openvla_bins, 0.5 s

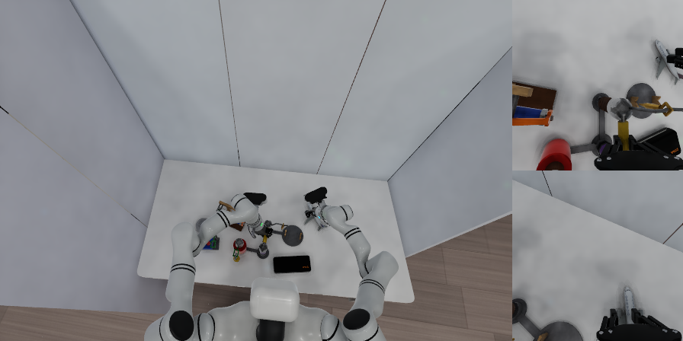R 255 188 1348, -14 10 98, 91 -37 17, 29. L 40 277 1246, 27 48 83, 94 5 -34, 16. Camera 1349, -1 -46 -89

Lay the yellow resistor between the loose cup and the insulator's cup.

128 128 128 128 128 128 113 129 127 128 128 129 128 0
